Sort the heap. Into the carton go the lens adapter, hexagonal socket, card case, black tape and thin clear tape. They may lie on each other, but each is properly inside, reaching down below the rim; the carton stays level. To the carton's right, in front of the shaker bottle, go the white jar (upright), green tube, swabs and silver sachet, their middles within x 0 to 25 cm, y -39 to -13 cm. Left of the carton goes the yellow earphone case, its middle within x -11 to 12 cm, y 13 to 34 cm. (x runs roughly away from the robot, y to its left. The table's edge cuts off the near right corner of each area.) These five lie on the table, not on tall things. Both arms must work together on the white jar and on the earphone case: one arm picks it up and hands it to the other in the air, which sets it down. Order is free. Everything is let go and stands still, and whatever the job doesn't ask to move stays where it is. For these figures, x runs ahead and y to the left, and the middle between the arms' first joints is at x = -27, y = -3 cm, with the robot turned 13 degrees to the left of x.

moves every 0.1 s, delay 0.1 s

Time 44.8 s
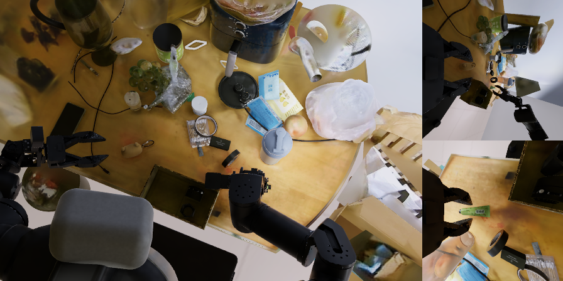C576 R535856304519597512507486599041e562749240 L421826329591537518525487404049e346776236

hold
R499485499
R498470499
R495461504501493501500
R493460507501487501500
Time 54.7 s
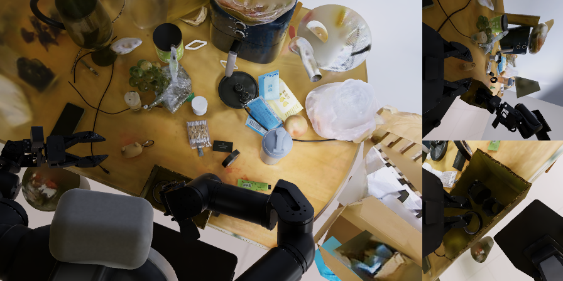C576 R469855303490596528409502460012e545753263 L421826329591537518525487404049e346776236

hold
R500485500
R500470500
R500452503500499500500
R501442504501498500500
R504453507501487498500
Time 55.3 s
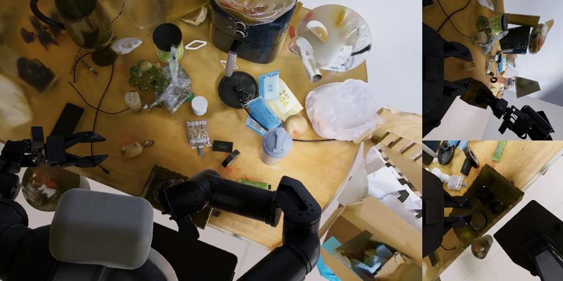C576 R469842301490596526409502459012e548747264 L421826329591537518525487404049e346776236

R508470507500477496500
R514480512501475495500e499476511
R518484515501475495500e499480508
R520489516500476496500
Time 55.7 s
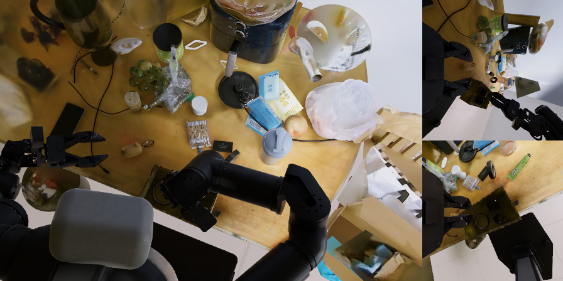C576 R473831303487597521428505431012e549736268 L421826329591537518525487404049e346776236

R523491518500476496500
R524493516500478495500
R522494514501480496500
R521495511500479496500
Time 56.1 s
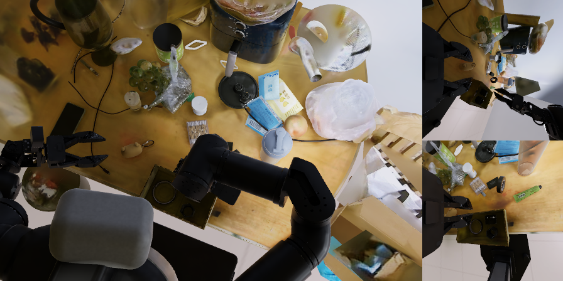C576 R481828309486598515456508410012e549728270 L421826329591537518525487404049e346776236

R524496510499479495500
R526496512500477495500
R530497512500475495500
R533497511499475494500
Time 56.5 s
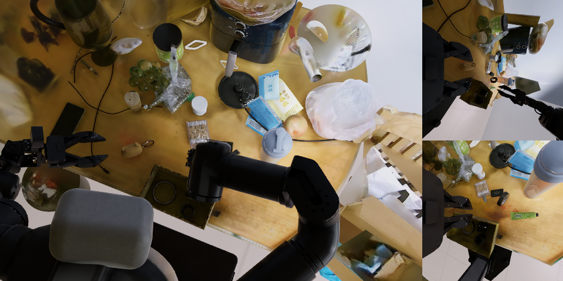C576 R489826314486599510490509401012e551717269 L421826329591537518525487404049e346776236

R534497512499475493500
R535497514500475493500
R533497514499475494500
R532497514499476494500
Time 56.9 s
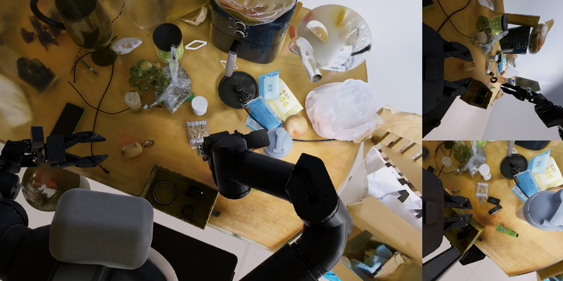C576 R500825318491599504530507405012e551707268 L421826329591537518525487404049e346776236

R531497515500476494500
R526500512500476494500
R522503511499475495500
R517510509499483496500
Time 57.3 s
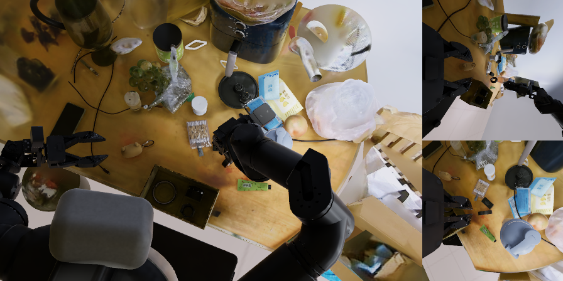C576 R510825323497600500564502423012e550703268 L421826329591537518525487404049e346776236

R516516509501493497500e484497514
R506513502e487495511
R506503501
R502499502
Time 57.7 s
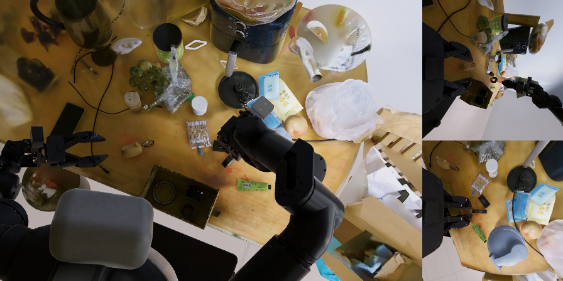C576 R514829325500600500573500431012e545702272 L421826329591537518525487404049e346776236

hold
hold
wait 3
R500514501500501500526
R500527500500501500526
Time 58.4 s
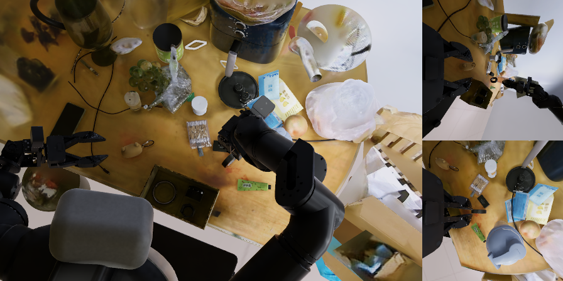C576 R514829326500600501572500431015e545703273 L421826329591537518525487404049e346776236

R500531497499501500520
R501526498499501500507e485509513
R501520500e484504513
R503515499
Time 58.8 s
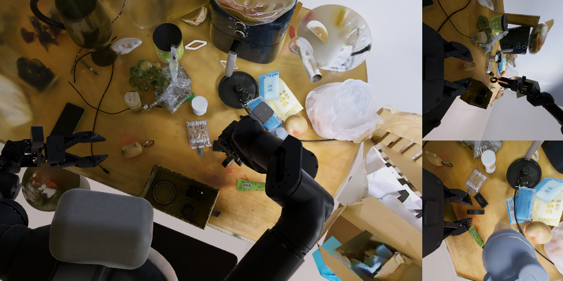C576 R514840326499600500571501430038e542708276 L421826329591537518525487404049e346776236

R502511500
R500509499
R500504500
Re495499503
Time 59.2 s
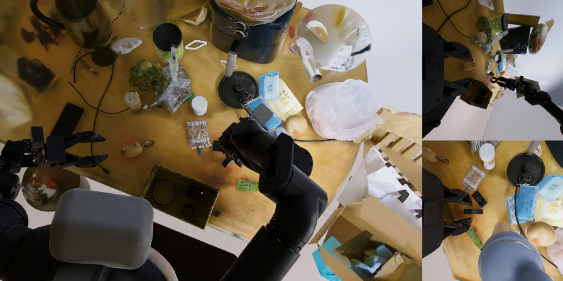C576 R514844325500600500571500429038e539710278 L421826329591537518525487404049e346776236

Re495498503
hold
hold
hold
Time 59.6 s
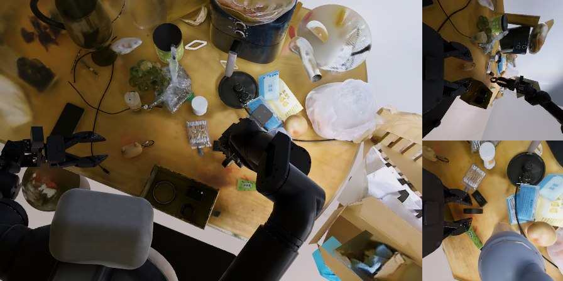C576 R515844325500600500571500430038e538710279 L421826329591537518525487404049e346776236

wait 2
R500500501500500500462
R500500500500500500462
R500500500500500500473
R500501500500500500483
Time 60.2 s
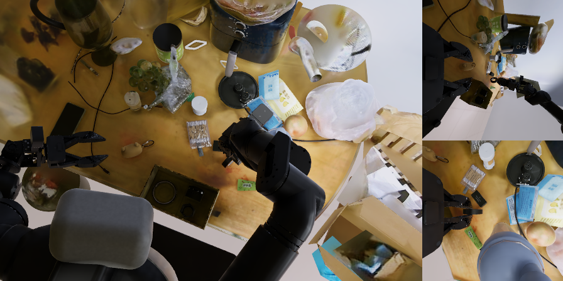C576 R515844326500600500571500430017e538709279 L421826329591537518525487404049e346776236

R500501500500500500483
R500500500500500500483
R500488499
R499476499
R496460498
R490451495
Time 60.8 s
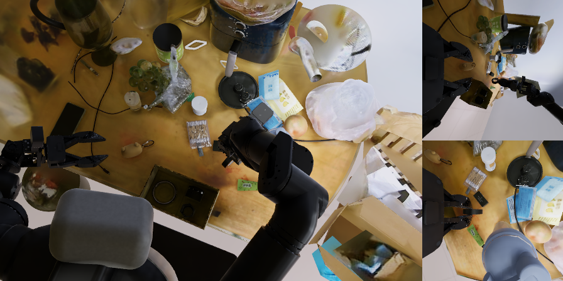C576 R514838324500600500571499430017e539705277 L421826329591537518525487404049e346776236

R487458494
R488469493
R493485494
R498495499
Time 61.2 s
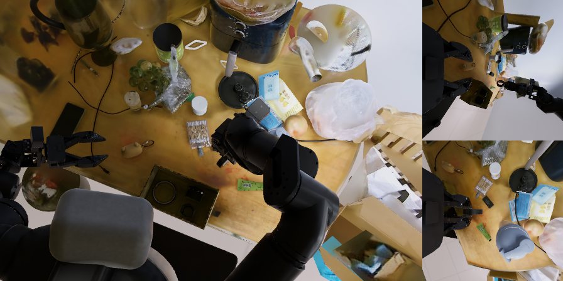C576 R510824322500600500571500430017e540694273 L421826329591537518525487404049e346776236

hold
hold
R487496490500496500490
R474492480500492500490
R458488470500487501490
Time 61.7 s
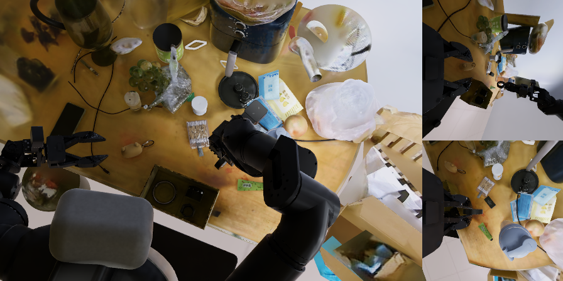C576 R507823319501600500573500432017e539691273 L421826329591537518525487404049e346776236

R451485466500485500490
R447484462500484500490
R446484462500483500490
R454491466500484500490e487497506
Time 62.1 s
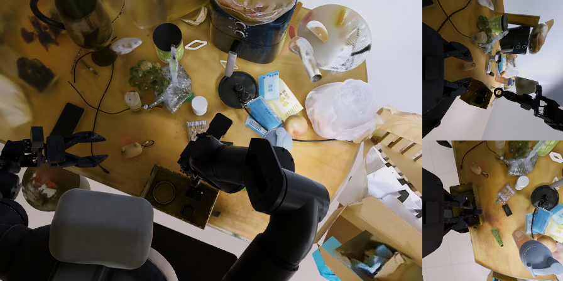C576 R488817305501600500586500448017e533685274 L421826329591537518525487404049e346776236

R461497472500486501490e490505508
R474520480499492501490
R486539489499496500490
R496548493
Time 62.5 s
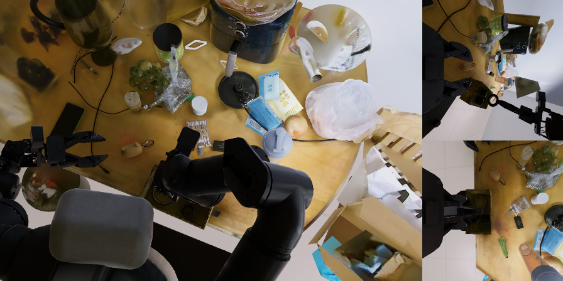C576 R474820296500600501593500462017e527688278 L421826329591537518525487404049e346776236

R500547497e495541517
R501536498e499534511
R500527497
R500519499
